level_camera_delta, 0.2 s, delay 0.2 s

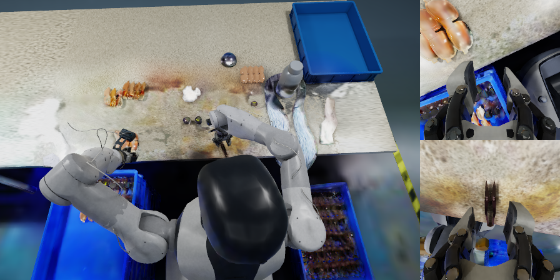R 53 1174 505, 4 99 -10, 94 0 35, 43. L -385 1102 423, 19 87 46, 93 0 -38, 38. Camera 1202, -1 91 41, 100 1 0

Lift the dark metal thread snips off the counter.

R501514499500500500494 L500500500500500500499
